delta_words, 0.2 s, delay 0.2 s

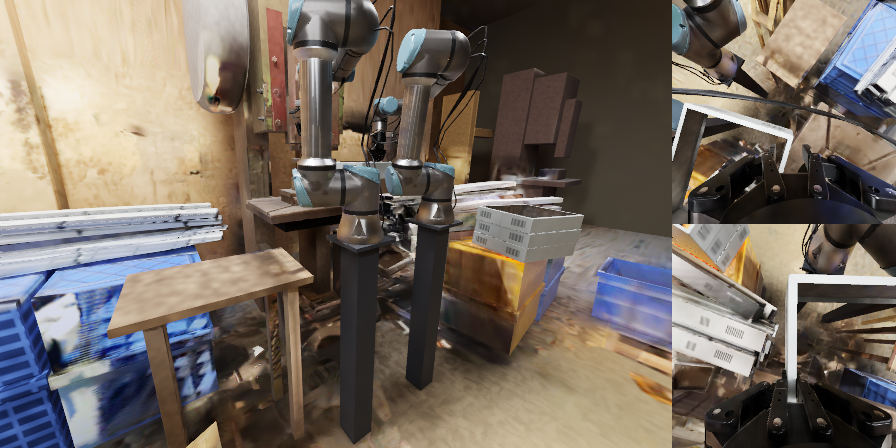R 219 45 1401, -4 100 -3, -64 -5 -77, 13. L -112 -61 1219, 4 100 -3, -92 5 40, 46. Camera 374, 0 25 97, 100 0 0

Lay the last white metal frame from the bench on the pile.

R right 170 down 9 away 42 cw 22 close 13 L left 10 up 10 near 12 tipaway 0 close 1
